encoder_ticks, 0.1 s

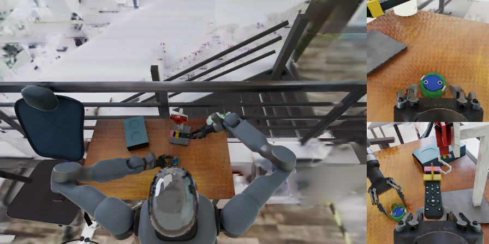R joints 21 42 -68 77 63 -16 -53, 537 -75 139, 3 78 -62, 96 -19 -19, 37. L joints -17 -31 89 -110 -63 5 4, 410 44 16, 31 -70 -64, -91 -41 0, 65. Camera -94 -32 1268, 55 1 -84, -1 -100 -1
2288,2523,1278,2926,2768,1866,1443,37,1859,1696,3058,797,1334,2109,2092,65

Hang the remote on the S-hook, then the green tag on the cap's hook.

2289,2520,1276,2921,2767,1866,1441,0,1864,1683,3056,805,1330,2108,2086,66
